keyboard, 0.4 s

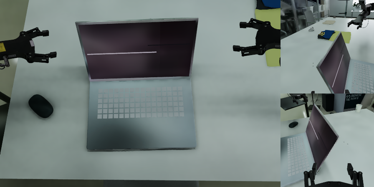R 253 619 381, -87 36 33, 35 -1 94, 70. L -285 630 376, 85 38 37, 40 -1 -92, 70. Camera 864, -4 94 34, 100 4 0

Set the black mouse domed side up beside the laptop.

R> d6 r2 s1 L> a3 r2 s2
